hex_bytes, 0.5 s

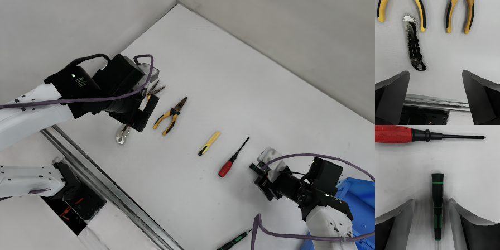R 215 734 129, -54 65 54, 65 -9 76, 51. L -160 620 277, 20 91 36, 86 1 -51, 78. Camera 759, -1 93 37, 100 1 0

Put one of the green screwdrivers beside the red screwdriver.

99B83969C72F7A58E46BD800800800800800800219
